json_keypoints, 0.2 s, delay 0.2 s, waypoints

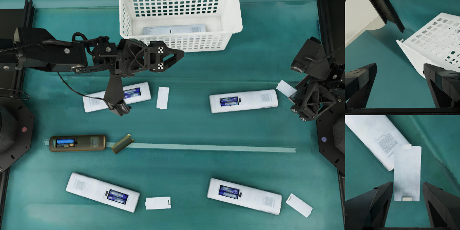R 99 -299 74, 22 31 -92, 82 -58 0, 27. L 146 12 181, 26 -84 -47, 41 54 -73, 48. Camera -164 3 809, 26 0 -96, 1 -100 0
{"right": {"points": [72.6, -336.3, 185.2, 79.6, -285.1, 74.4, 117.9, -312.1, 74.2]}, "left": {"points": [114.9, 113.5, 237.4, 159.9, 30.9, 155.6, 131.8, -5.9, 205.5]}}

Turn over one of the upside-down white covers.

{"right": {"points": [64.4, -302.9, 221.8, 67.0, -252.3, 111.2, 103.5, -269.8, 111.4]}, "left": {"points": [86.0, 109.4, 215.0, 129.9, 13.2, 148.8, 83.5, -12.8, 190.3]}}
